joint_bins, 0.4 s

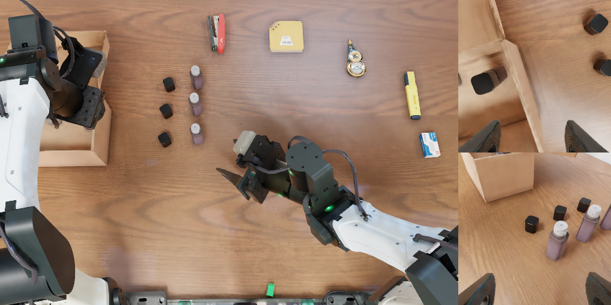R joints 37 88 26 37 -21 -11, 277 29 121, 48 79 -38, 86 -50 4, 61. L joints 8 98 84 -63 8 27, 360 292 162, 26 -9 -96, -30 -95 1, 45. Camera 22 30 886, 33 0 -95, 0 -100 0

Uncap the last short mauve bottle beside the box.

119 136 159 84 93 103 176 141 138 132 138 122 106 124
